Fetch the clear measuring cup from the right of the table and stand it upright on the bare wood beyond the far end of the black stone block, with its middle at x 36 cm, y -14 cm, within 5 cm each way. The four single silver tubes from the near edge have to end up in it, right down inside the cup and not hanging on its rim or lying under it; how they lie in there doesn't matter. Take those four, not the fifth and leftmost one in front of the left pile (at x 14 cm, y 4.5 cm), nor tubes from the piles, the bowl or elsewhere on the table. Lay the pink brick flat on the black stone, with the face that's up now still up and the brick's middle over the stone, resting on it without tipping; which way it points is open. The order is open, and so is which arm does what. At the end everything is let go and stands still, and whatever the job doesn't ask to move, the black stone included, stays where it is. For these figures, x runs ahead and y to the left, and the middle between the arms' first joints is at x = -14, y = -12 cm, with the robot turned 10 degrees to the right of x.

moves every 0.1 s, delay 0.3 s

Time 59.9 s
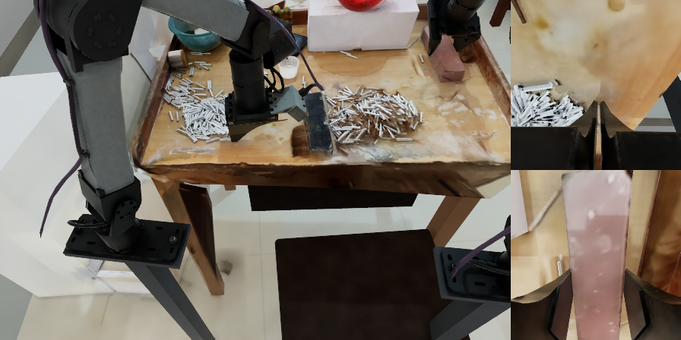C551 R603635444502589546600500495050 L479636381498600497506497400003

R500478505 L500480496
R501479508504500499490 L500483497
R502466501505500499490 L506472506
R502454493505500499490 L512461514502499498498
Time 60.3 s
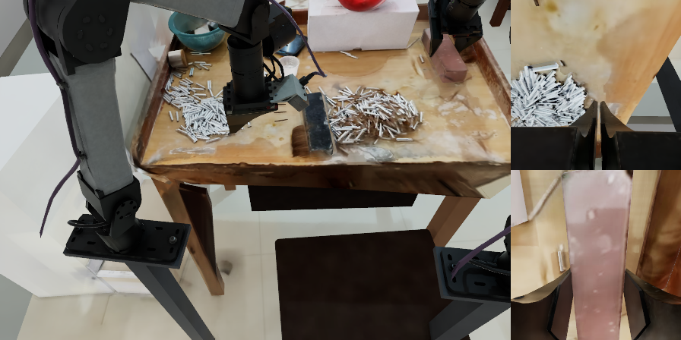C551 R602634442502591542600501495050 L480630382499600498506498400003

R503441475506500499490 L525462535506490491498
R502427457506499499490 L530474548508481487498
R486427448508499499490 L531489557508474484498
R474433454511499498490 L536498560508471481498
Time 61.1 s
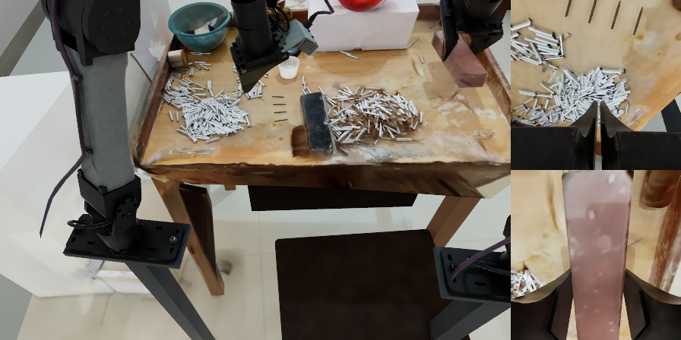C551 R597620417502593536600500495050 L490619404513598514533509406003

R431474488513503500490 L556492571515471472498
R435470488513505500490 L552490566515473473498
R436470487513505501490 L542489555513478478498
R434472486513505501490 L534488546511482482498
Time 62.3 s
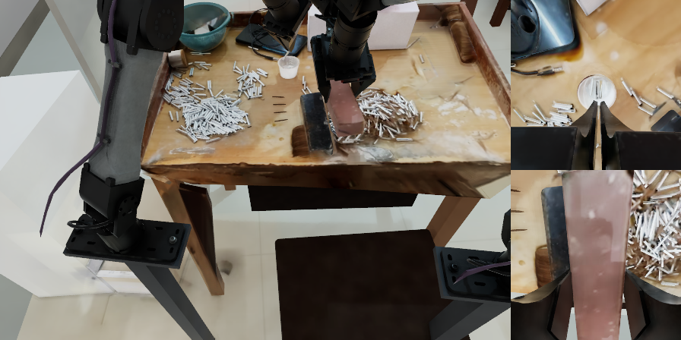C551 R529621390498591540600499508050 L512619437534582547576505435003

R487492511508505502490 L507513512504497497498
R490488513508504502490 L506509511504497497498
R492486515508503502490 L507506511504497497498
R492486515508502502490 L506505511503497497498
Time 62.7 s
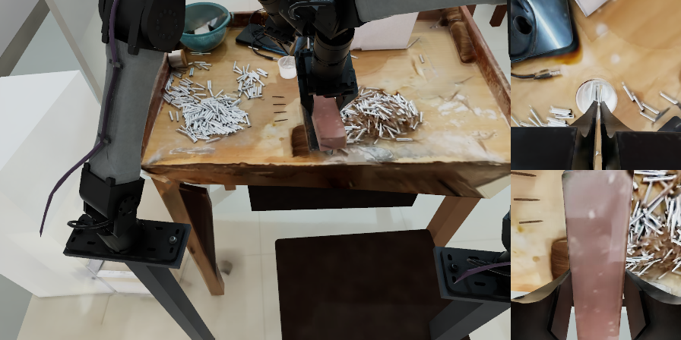C551 R524625387500592539600497505050 L512622437534582547576505435003

R492486514508502502490 L506505510503497497498
R493487513508502502490 L506505510503497497498
R493488512507502502490 L505504509503498498498
R494491509505501502490 L504502507502499498498
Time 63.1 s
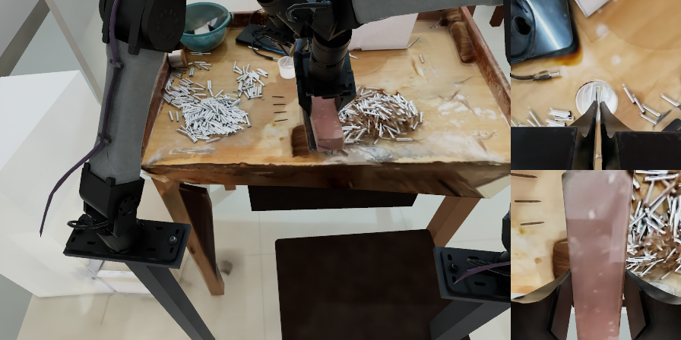C551 R524625387501592540600497503050 L512623437534581547576505436003

R497493505503500502490 L502500504
R499497502 L502499502
R500498500
hold
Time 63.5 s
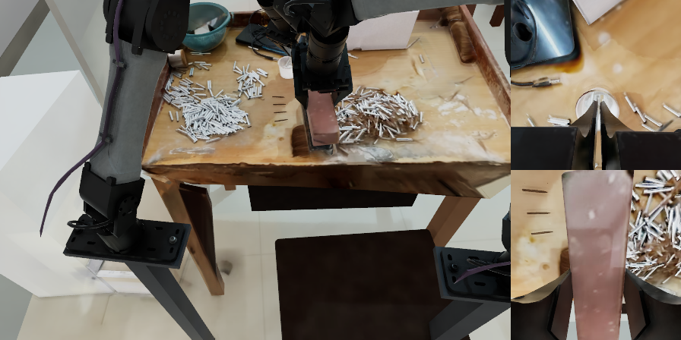C551 R522622390500589545600498502050 L513624439535580549578505437003

hold
hold
hold
hold
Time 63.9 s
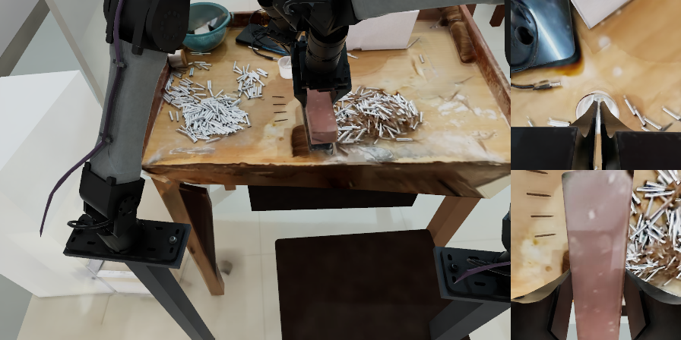C551 R522622391500589545600499502050 L514624440535579550578505437003

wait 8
L500500499500500500515
L499500499500500500515
L499500499500500500512
hold
hold
hold
L500498500
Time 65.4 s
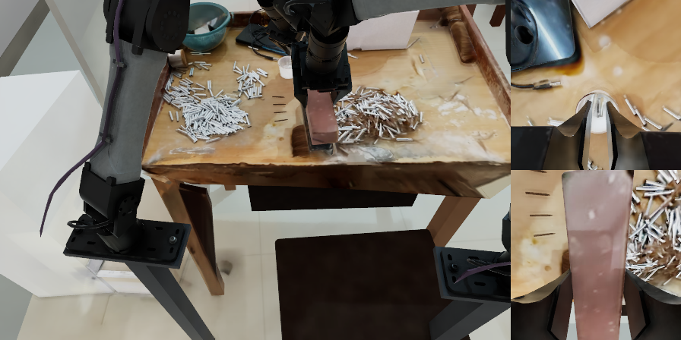C551 R522622390500589545600499502050 L513625439535579550578505437015

L501497501
L501487501
L501476501
L494471503
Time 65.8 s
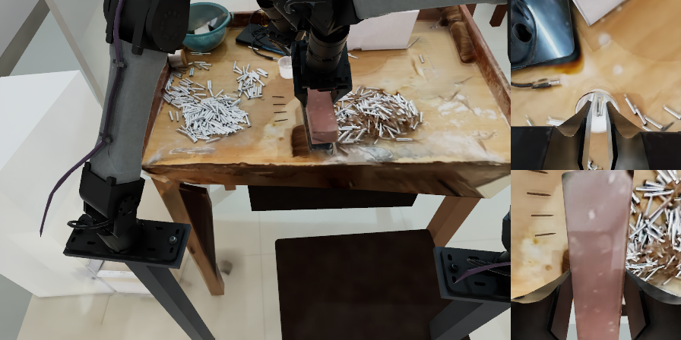C551 R522622390500589546600499502050 L513625439535580550578505437015

L488465507
R500505500 L471460508
R500509500 L458454507
R500515500 L456450503503502498500
R500518501 L459454497503503498500
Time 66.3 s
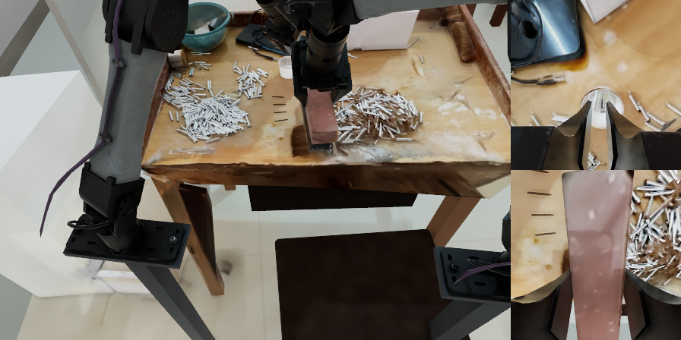C551 R522622390499589545600500502050 L509624441532581549579505439015

R499518502 L471467492501505499500
R498518502 L482479489499506500500
R497516503 L492487488498506500500
R498515502 L498489488498505499500
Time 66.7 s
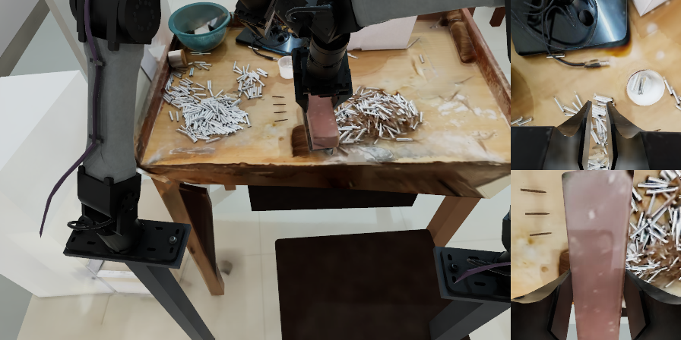C551 R523626390499589545600499502050 L494612444532578553581507442015

R498514502 L501487489499505499500
R499514501 L502485491500504498500
R500513501 L502484492501504498500
R500513500 L501484492501503498500
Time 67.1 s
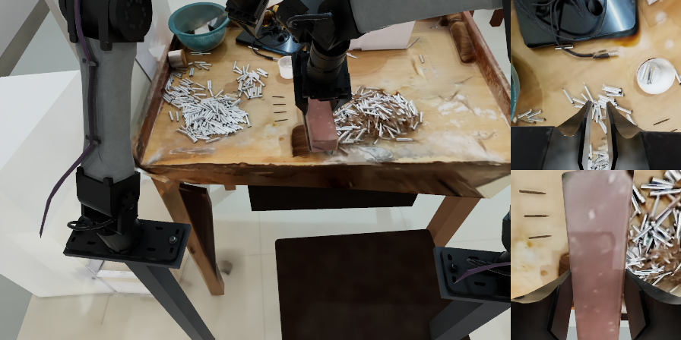C551 R522627390498589546600501502050 L492613443532580551580506441015

R500513500 L501485494501503499500
R500513500 L501490496
R501513500 L501497498
R501512499
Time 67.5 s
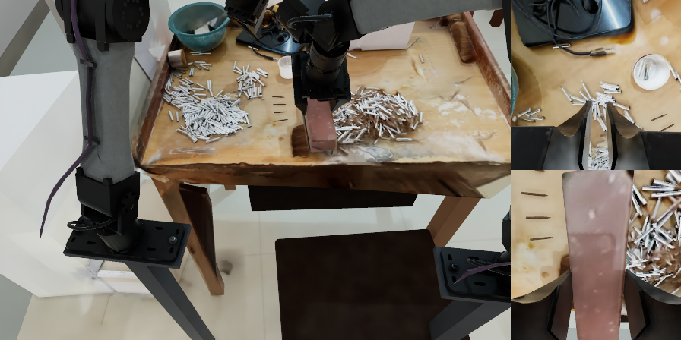C551 R522627390498588547600501502050 L492610442534579551579505439015

R501510499
R501506499 L501500501
R501502499 L501500502
R501502499 L502500502
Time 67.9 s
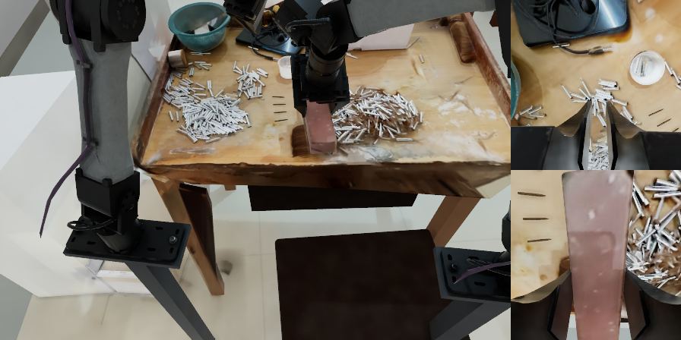C551 R522630390499589546600500502050 L492609441535579550578505438015

R501502499 L501500502
R501502499 L501500502
R501502499 L501500502
R501502499 L501500502
R501502499 L501500502
R501502499 L501500502
R501502499 L501500502
R501502499 L501500502
R501502499
R501502499
R501502499 L500502500
L501502500
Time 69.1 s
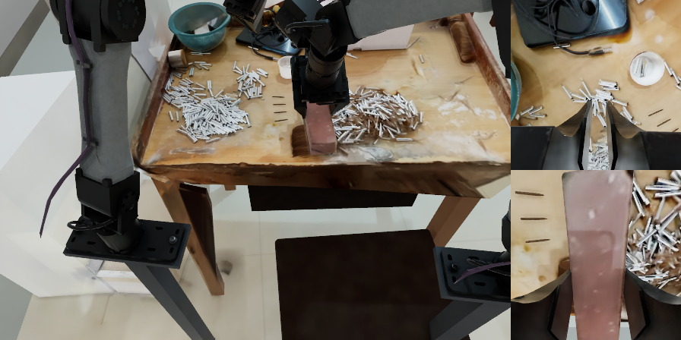C551 R522630390499589546600500502050 L492608441535579550578505438015

L501502500
R501502499 L500503500
R501502499 L500503500
L500503500
R501502499500501499521 L500503500
R501502500500501499521 L500503500
R501502500500501499519 L500503500
L500502500
R502497500
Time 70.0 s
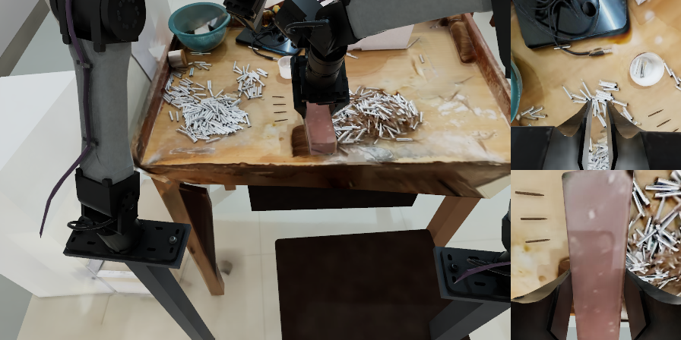C551 R522630391499589546600500503068 L492608441535579551578506438015

R501497499
R501497499
R501488499
R501479499
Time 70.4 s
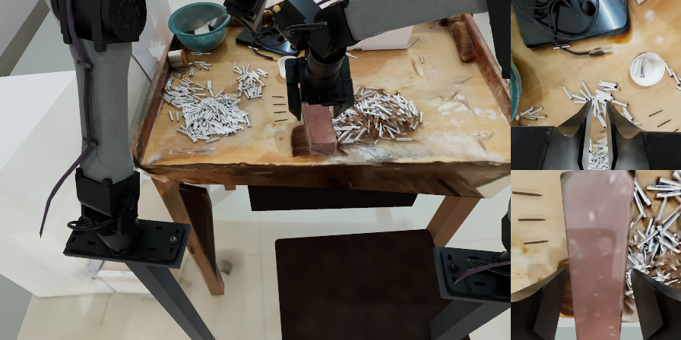C551 R522631391499589546600499502069 L492608441535579550578505438015

R501469497
R501458497
R515446494
R530436489
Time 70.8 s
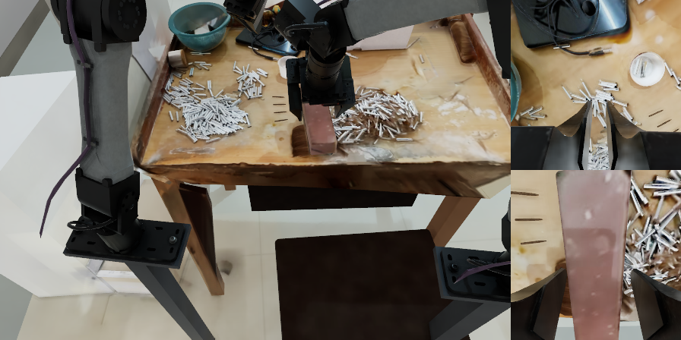C551 R523630390501589545600498502069 L492608441535579550578505438015

R541438488
R547448488
R542468487
R532483484496496499500
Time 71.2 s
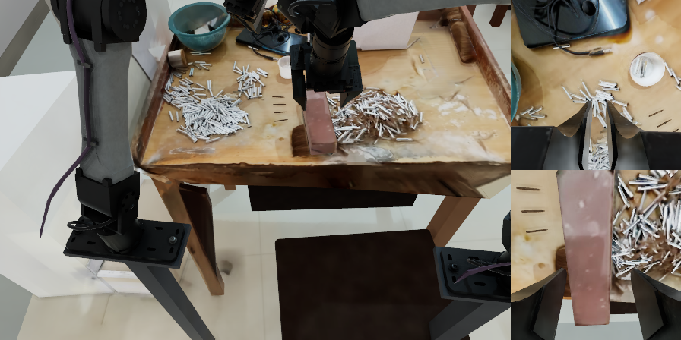C551 R526619389501589546600499501069 L492608441535579550578505438015

R517490486496495500500
R508491488497495501500
R503489491498495502500
R502489492498496502500
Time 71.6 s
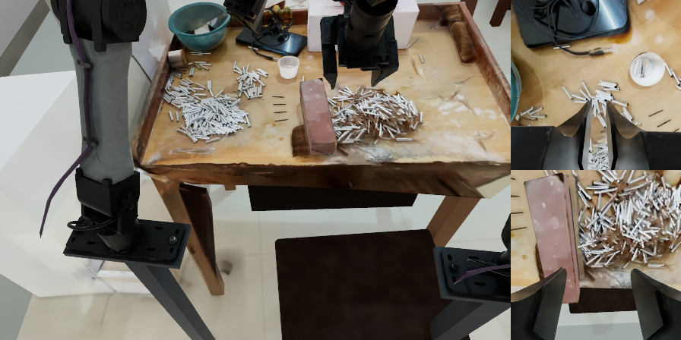C551 R538610388503588547600498498069 L492608441535579550578505438015

R502488492499496502500
R502488492499497502500
R501489494500497502500
R501493496
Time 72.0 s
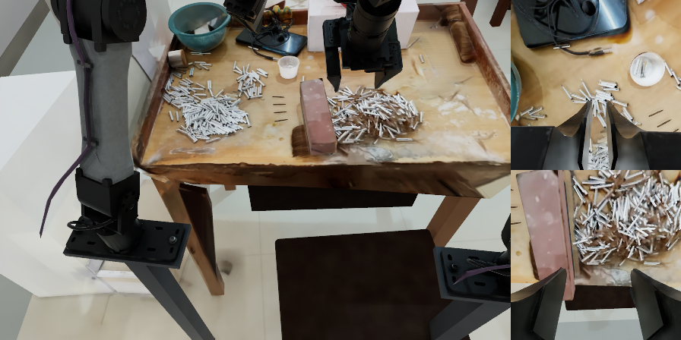C551 R539610387502589546600497500069 L492608441535579550578505438015

R500498498
hold
hold
hold
